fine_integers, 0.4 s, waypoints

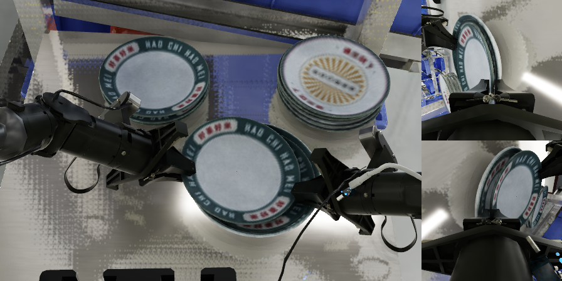R 282 -184 49, 37 66 -65, 32 57 76, 0. L 310 -2 65, 11 -75 -65, -8 65 -76, 7. Camera -126 -13 762, 57 -4 -82, -1 -100 4
28186,-18370,4936,6726,25893,11900,0,30956,-173,6520,-1897,27885,-12770,674

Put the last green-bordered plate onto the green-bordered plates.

27803,-18466,4472,6816,26093,11812,0,31502,1347,10204,-2479,27666,-13452,0
